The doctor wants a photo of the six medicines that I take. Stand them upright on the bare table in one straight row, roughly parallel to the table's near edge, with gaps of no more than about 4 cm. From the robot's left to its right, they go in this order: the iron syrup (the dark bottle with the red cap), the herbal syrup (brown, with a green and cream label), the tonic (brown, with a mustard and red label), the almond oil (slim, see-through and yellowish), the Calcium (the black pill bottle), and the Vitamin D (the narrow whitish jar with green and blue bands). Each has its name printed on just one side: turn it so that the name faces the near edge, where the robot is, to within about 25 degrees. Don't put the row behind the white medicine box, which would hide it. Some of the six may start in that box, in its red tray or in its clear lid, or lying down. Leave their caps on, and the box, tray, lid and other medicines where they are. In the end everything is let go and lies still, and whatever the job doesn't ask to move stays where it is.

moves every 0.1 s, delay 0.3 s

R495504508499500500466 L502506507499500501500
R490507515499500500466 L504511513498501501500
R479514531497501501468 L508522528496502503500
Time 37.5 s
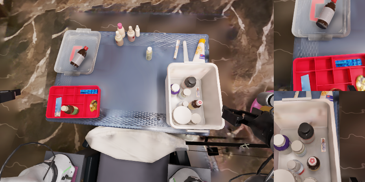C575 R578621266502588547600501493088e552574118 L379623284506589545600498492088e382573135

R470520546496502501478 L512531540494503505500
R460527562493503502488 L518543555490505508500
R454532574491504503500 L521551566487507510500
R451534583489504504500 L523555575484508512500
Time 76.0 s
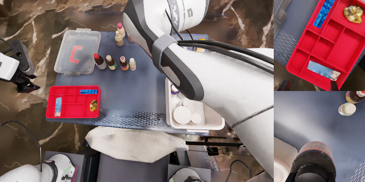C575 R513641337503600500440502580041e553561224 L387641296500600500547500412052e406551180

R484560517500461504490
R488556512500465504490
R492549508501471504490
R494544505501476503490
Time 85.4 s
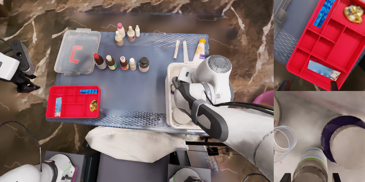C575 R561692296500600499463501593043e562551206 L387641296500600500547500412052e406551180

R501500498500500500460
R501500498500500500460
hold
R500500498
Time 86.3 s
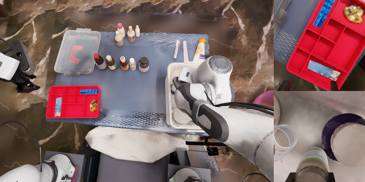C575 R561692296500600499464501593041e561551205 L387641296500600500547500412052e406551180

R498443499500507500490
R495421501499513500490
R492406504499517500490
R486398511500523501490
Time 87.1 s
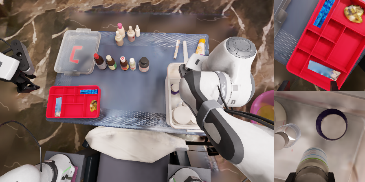C575 R561661298502600501485499599041e555547189 L387641296500600500547500412052e406551180

R444449563498534503490
R438471574497535503490
R437488581496536503490
R439506584495536503490
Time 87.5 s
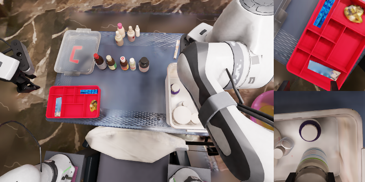C575 R550637308502600503518496598041e553548190 L387641296500600500547500412052e406551180

R441518584495536503490
R453543571496535503490
R464563557496535502490
R480576537497532502490
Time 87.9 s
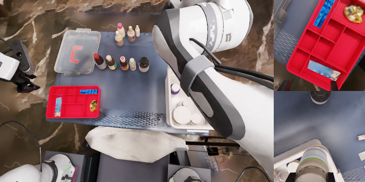C575 R531635328502600503551497586041e556553209 L387641296500600500547500412052e406551180

R490581526499530501490
R496575517500526501490
R499570511500522500490
R499560507500518499490
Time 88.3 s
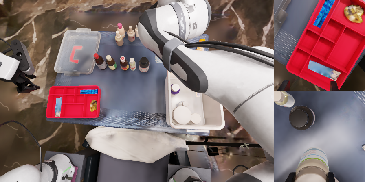C575 R522657339500600499576501565041e557562227 L387641296500600500547500412052e406551180

R498554506501515499490
R497545506501511499490
R497539506501508499490
R498530506501505500490
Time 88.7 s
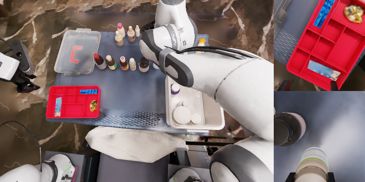C575 R523678340499600498587501549041e557568234 L387641296500600500547500412052e406551180

R499524506501504500490
R499514506501503500490
R499506506
R498501506
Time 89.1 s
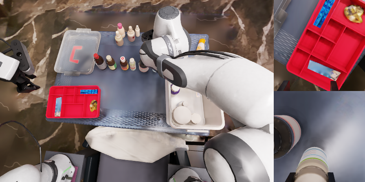C575 R522689340499600498589502545041e556571238 L387641296500600500547500412052e406551180

R498500506
R498500505
R498500505
R498500505
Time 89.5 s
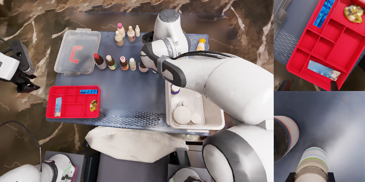C575 R523691340499600498590502544041e557572239 L387641296500600500547500412052e406551180

R498500504
R498500504
R499500503
R499501502
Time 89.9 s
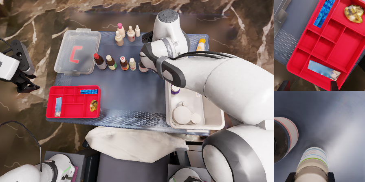C575 R522691341500600499590501543041e556573239 L387641296500600500547500412052e406551180

hold
hold
hold
hold
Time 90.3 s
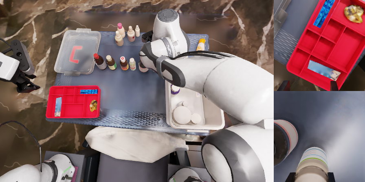C575 R522691342499600500590501543041e556573239 L387641296500600500547500412052e406551180

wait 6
R502500499
R503502500
R503503500
R503505500
R503505500
R503504500
R503503501500500500518
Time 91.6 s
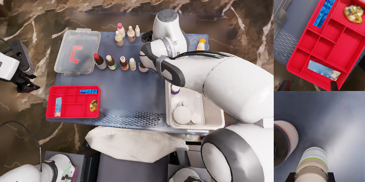C575 R522692342499600499590501543041e556573240 L387641296500600500547500412052e406551180

R503502501500500500518
R503501501500500500518
R503501501500500500513
R502501501
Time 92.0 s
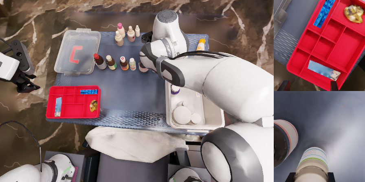C575 R522692342499600499590501543046e556574240 L387641296500600500547500412052e406551180

R501501501
R501501500
R500501500
hold
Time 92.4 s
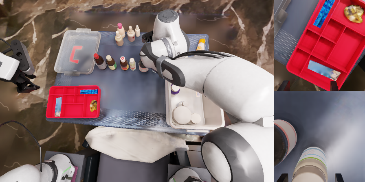C575 R523692342499600499590501543059e557574240 L387641296500600500547500412052e406551180

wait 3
R500490501
R500480501
R494461494
R488445486
R473429471504504500500
R461420459508509501500
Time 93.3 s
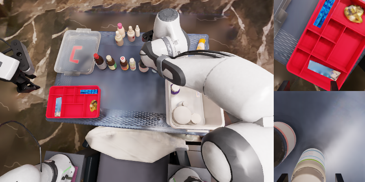C575 R523690343500600500590500543059e556572238 L387641296500600500547500412052e406551180

R452421445514516503500
R448425435518521504500
R450434431522523506500
R455441430523525507500
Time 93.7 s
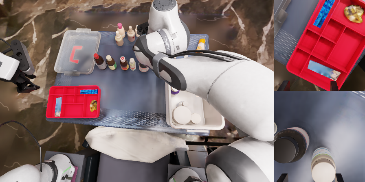C575 R512669340499600507593498538059e554564228 L387641296500600500547500412052e406551180

R462449433522524508500
R468455438521522508500
R475462447518518507500
R478467453516516507500
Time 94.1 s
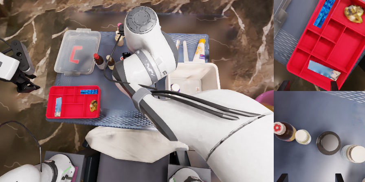C575 R493649325496596529599499517059e550552206 L387641296500600500547500412052e406551180

R482473461512512506500
R485477467510510505500
R490482474508507504500
R493486479506506503500
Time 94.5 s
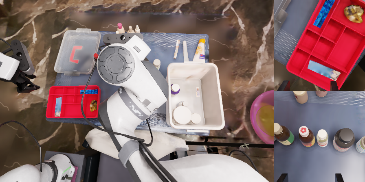C575 R483637312495589544600505502059e548548188 L387641296500600500547500412052e406551180

R498493485504504502500
R502497489503503501500
R504501492502502501500
R505502493
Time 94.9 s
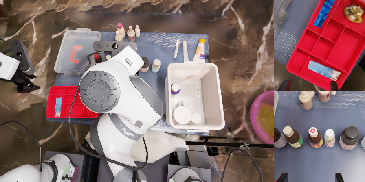C575 R478632306495587549600508497059e548547180 L387641296500600500547500412052e406551180

R504502493
R504501494
R504500494
R503500495
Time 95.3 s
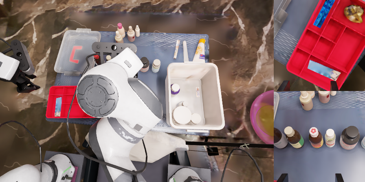C575 R478632306495587550600508496059e548547179 L387641296500600500547500412052e406551180

R502499497
hold
hold
R498501501
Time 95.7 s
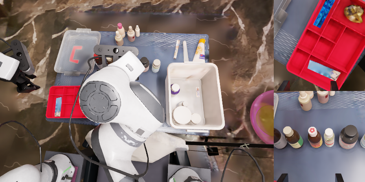C575 R479632304495586551600509495059e548547177 L387641296500600500547500412052e406551180

R498501501
R498501501
R498501501
R498501501
R498501501
R498501501
R499501502
R499501502
R499501502
R499500502
R499499502
R499499502
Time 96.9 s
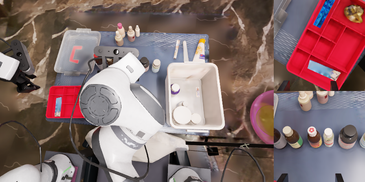C575 R479632304495586551600509495059e548547176 L387641296500600500547500412052e406551180

R499499501
hold
hold
hold
hold
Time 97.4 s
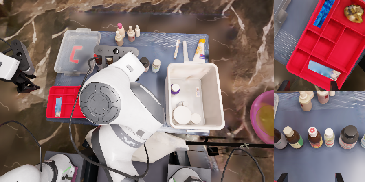C575 R479632305495586551599509495059e548547177 L387641296500600500547500412052e406551180

done
